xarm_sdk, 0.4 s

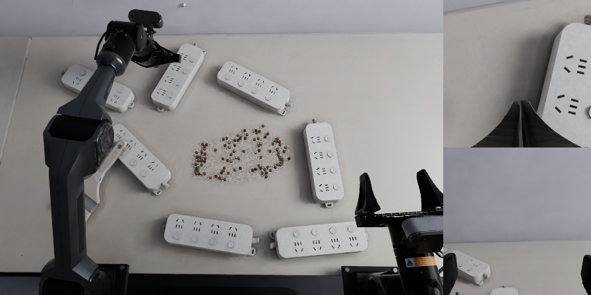R 188 -285 250, 100 8 -1, 8 -99 -9, 100. L 574 208 71, 45 -8 -89, -16 -99 0, 0. Camera 3 2 875, 36 3 -93, 1 -100 -3
right.set_servo_cartesian([187.5, -285.1, 250.0, -96.9, -85.1, -78.3])
right.set_gripper_position(850)
left.set_servo_cartesian([573.9, 208.2, 71.5, 180.0, -26.9, -9.5])
left.set_gripper_position(0)

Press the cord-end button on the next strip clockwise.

right.set_servo_cartesian([187.6, -285.1, 250.1, -96.8, -85.1, -78.5])
left.set_servo_cartesian([572.1, 154.5, 86.3, 180.2, -30.8, -14.6])
